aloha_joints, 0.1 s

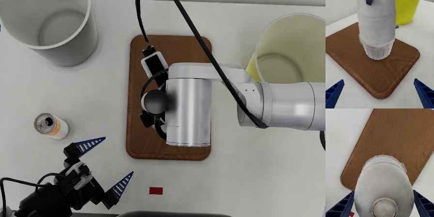R joints -83 -41 67 -114 -70 85 -28, 341 -21 194, 23 13 -96, 49 -87 0, 81. L joints 26 59 -33 -130 3 -2 74, 223 100 128, 61 -70 -37, -75 -66 0, 103. Camera 184 -10 1034, 17 0 -99, 3 -100 0
[0.462, 1.024, -0.578, -2.262, 0.060, -0.029, 1.297, 0.99, -1.444, -0.722, 1.177, -1.991, -1.221, 1.486, -0.497, 0.78]

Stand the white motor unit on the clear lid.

[0.462, 1.024, -0.578, -2.263, 0.060, -0.029, 1.297, 1.00, -1.443, -0.721, 1.179, -1.991, -1.218, 1.486, -0.496, 1.00]
